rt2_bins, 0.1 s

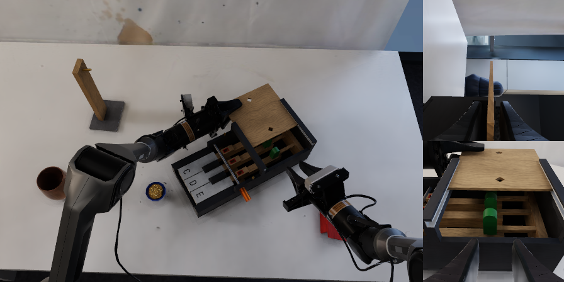R 314 -182 123, 81 48 -35, 51 -86 0, 28. L 487 -39 120, 54 -84 0, 0 0 100, 16. Camera -7 6 875, 46 2 -89, 3 -100 0

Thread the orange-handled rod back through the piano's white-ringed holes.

0 129 123 125 123 135 120 182 132 130 128 128 128 131 138
